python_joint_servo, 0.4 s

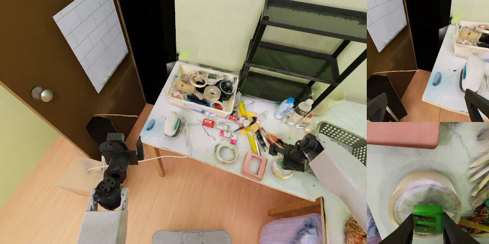R joints 6 -45 14 97 41 -37 77, 423 -399 58, 0 -1 -100, 92 -39 0, 31. L joints -30 4 4 -127 3 26 0, 455 258 248, 94 2 -33, 1 -100 -3, 89. Torso joints -170. Base. Camera 162 60 835, 53 -1 -85, 0 -100 1
right.servo_j([0.102, -0.784, 0.239, 1.694, 0.718, -0.647, 1.347])
right.gripper.move(0.031)
left.servo_j([-0.521, 0.069, 0.063, -2.208, 0.055, 0.455, 0.002])
left.gripper.move(0.089)
torso.move(-0.170)
base.move(0.000, 0.000, 0.000)

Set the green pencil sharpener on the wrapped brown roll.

right.servo_j([0.104, -0.781, 0.239, 1.693, 0.718, -0.645, 1.345])
right.gripper.move(0.046)
